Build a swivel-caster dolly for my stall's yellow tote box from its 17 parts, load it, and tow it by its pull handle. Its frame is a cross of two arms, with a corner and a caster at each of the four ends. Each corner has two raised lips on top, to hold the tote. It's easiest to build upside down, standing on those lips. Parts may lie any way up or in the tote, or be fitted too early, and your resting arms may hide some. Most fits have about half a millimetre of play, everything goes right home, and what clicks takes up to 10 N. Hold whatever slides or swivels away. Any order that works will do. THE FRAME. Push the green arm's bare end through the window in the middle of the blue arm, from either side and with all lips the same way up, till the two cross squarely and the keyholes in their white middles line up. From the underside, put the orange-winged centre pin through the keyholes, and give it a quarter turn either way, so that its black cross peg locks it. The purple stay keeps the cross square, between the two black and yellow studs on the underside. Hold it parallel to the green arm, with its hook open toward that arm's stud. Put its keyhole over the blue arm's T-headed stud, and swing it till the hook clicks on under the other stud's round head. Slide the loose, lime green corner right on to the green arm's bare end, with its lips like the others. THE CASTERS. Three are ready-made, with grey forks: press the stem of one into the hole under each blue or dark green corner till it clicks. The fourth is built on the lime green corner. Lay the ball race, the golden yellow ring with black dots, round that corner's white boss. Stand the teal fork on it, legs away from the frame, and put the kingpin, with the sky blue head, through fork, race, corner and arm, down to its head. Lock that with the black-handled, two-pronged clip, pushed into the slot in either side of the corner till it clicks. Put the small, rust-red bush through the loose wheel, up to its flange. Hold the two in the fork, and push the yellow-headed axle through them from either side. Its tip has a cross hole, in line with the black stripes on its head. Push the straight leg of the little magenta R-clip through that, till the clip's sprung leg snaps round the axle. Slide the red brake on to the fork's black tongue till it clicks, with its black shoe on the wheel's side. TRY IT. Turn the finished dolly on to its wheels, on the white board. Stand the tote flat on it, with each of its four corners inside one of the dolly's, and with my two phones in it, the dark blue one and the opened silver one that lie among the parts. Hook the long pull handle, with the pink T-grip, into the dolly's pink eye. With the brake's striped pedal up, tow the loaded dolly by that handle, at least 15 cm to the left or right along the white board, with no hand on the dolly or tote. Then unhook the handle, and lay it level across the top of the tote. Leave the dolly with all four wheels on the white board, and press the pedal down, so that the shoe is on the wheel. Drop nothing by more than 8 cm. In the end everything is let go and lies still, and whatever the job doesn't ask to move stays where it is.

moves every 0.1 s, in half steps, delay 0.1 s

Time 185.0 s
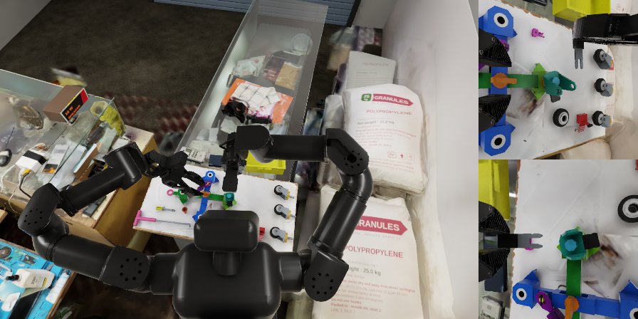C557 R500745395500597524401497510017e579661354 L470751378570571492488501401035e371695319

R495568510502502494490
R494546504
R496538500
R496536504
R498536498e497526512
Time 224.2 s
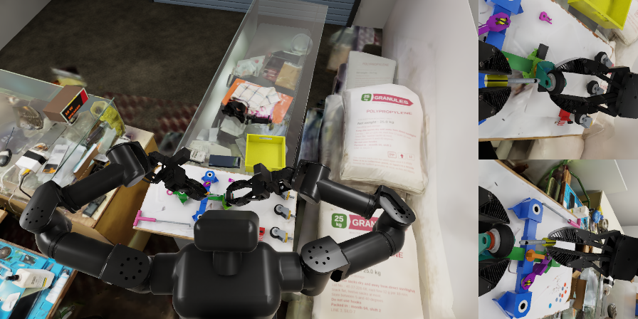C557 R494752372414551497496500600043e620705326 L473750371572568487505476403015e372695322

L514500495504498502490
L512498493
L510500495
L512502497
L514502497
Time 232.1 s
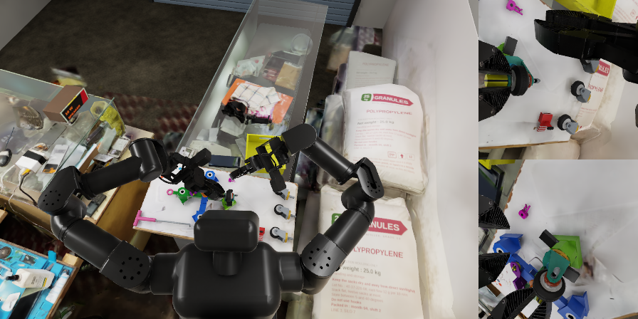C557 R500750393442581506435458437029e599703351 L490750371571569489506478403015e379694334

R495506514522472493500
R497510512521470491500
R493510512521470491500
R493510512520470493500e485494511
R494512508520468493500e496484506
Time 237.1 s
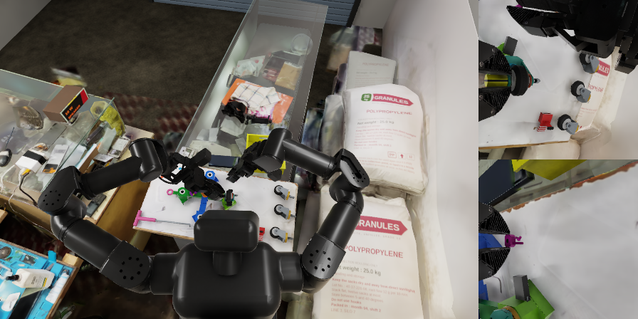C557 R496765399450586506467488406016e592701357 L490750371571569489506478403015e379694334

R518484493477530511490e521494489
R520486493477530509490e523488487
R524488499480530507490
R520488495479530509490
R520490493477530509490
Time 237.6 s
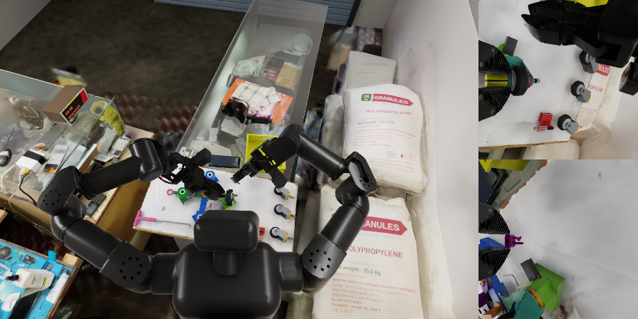C557 R501761396444583503446466423016e597701353 L490750371571569489506478403015e379694334

R521492491476530507490
R520492493476530507490
R522494493478528507490
R523494491476528507490
R519494489474528506490
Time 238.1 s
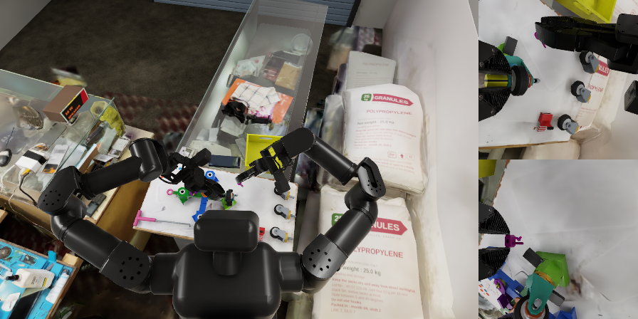C557 R505759392439579499432447449016e603701348 L490750371571569489506478403015e379694334

R519496489476528505490
R519498489476528505490
R517498485474526504490
R517498485474526504490
R517498485474526504490
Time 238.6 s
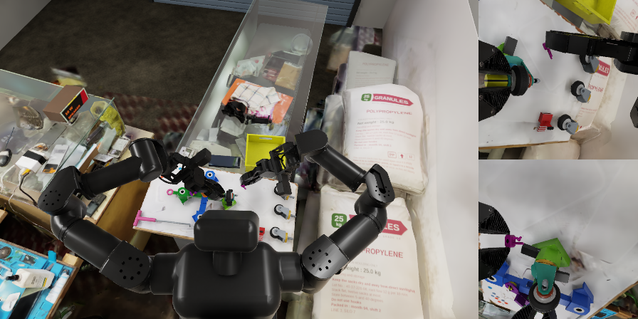C557 R510757389434575497426435482016e609701342 L490750371571569489506478403015e379694334

R517500483472526504490
R515500483472526504490
R513500483474526504490
R513500483474524504490
R511502481472524504490
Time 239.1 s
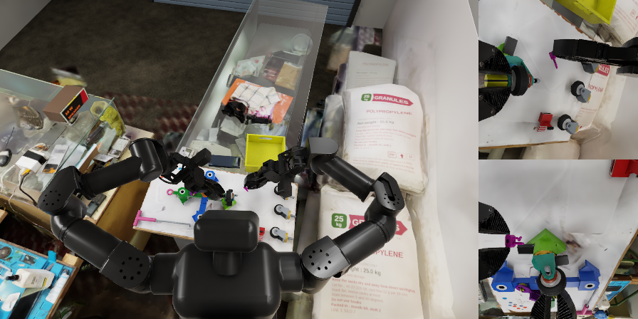C557 R513757385430571494429432517016e615702335 L490750371571569489506478403015e379694334

R509502483470524504490
R507504480470522502490
R505504482470522502490
R505504482470522504490
R507504482470522502490
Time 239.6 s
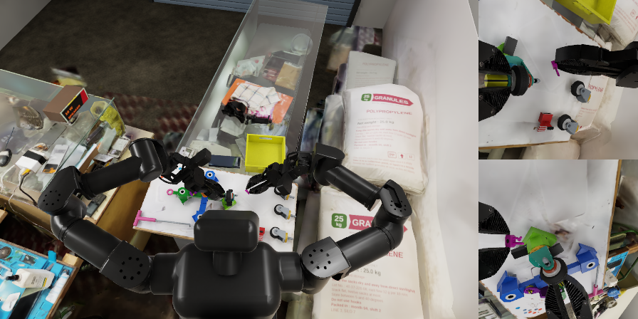C557 R515757381426566490439439550016e619702329 L490750371571569489506478403015e379694334

R505504482470522502490
R503502482470522502490
R505504482468522502490
R503504482470522502490
R501506482470522502490
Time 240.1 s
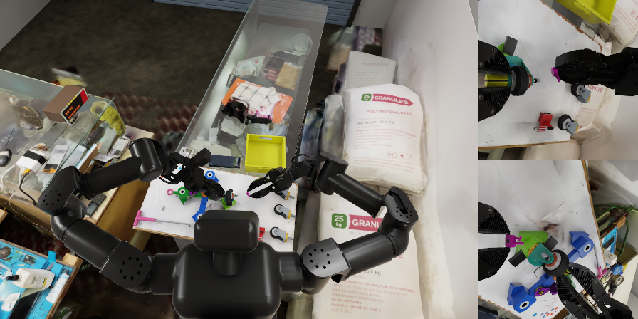C557 R516758378422562488453456577016e622702324 L490750371571569489506478403015e379694334

R497504482468520502490
R495504486468518502490
R495504486468518500490
R493506486466518500490
R491506485468518500490
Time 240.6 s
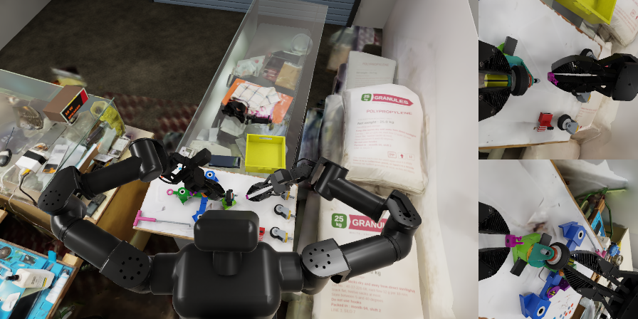C557 R515759374419556485470482594016e623702321 L490750371571569489506478403015e379694334

R491506487468518500490
R491504485468518502490
R491506487468518502490e500512496
R491508487466518500490
R481504489468518500490
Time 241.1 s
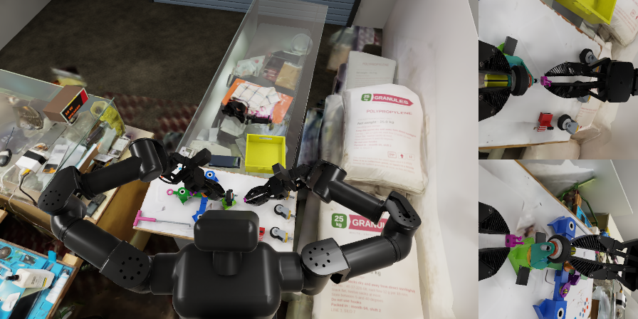C557 R513762370415550482487513598016e623703321 L490750371571569489506478403015e379694334

R475504488472514500490
R481502489484508501490
R484500495
R482500497
R482500497
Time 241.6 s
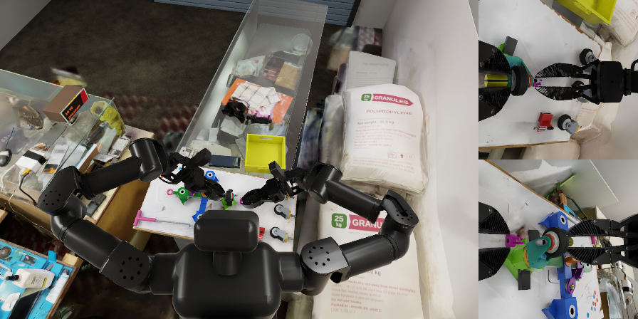C557 R508762369414548483494525597016e622704323 L490750371571569489506478403015e379694334

R482500497
R484500497498500500490
R482500497
R484500497
R492498498
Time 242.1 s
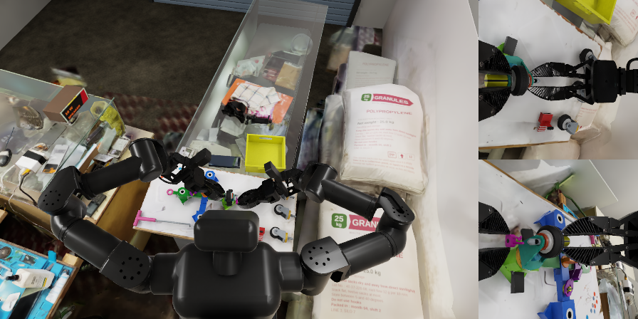C557 R505763369414548482494526596016e621705325 L490750371571569489506478403015e379694334

R498498498
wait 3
R498494500
R498490502500500502490
R498488504
R498486504
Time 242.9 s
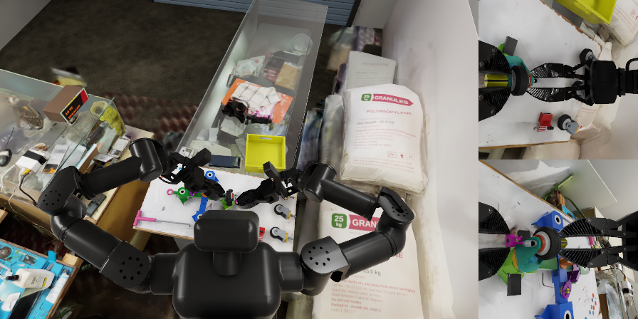C557 R504762368414547482494526596016e620705325 L490750371571569489506478403015e379694334

R500490504
R500496502
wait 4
R500498502
hold
R500496502
R500494502
R500492502
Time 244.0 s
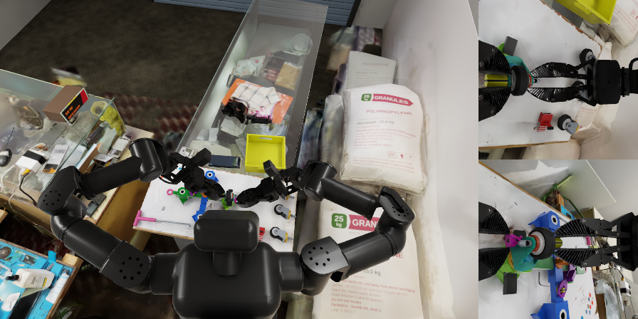C557 R504760369414547482494526596016e620704326 L490750371571569489506478403015e379694334

R500492502
R500488502
R500486504
R500488504
R500486504
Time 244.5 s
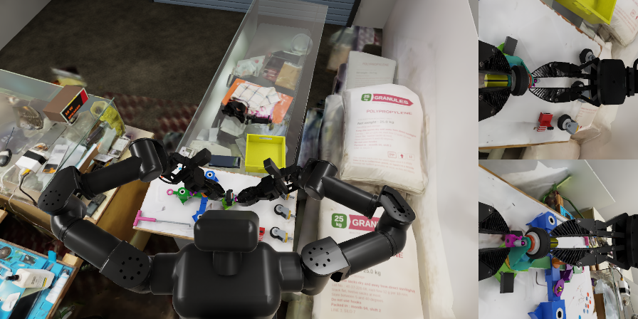C557 R504758369414547482494526596016e620704326 L490750371571569489506478403015e379694334

R498482504
R500486504
R500494502
hold
hold
